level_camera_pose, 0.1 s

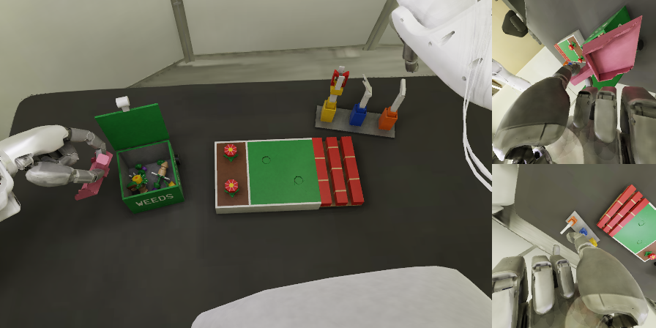R 320 538 495, 47 88 -10, -20 -1 -98, 27, tips -49 -72 197, -46 -107 197, -28 -73 100, -8 -77 94, 10 -85 84. L -256 581 290, 63 78 0, -17 13 98, 18, tips -47 79 192, -46 105 190, -28 77 99, -7 79 94, 11 86 83. Camera 766, 0 89 45, 100 0 0
R580634374547588490480499402027t500500500i500500500m500500500r500500500l500500500 L436645323563578500483513598018t500500500i500500500m500500500r500500500l500500500

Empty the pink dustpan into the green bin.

R580634374547588490480499402030 L433646322558581499483513598000t500499500i500501500
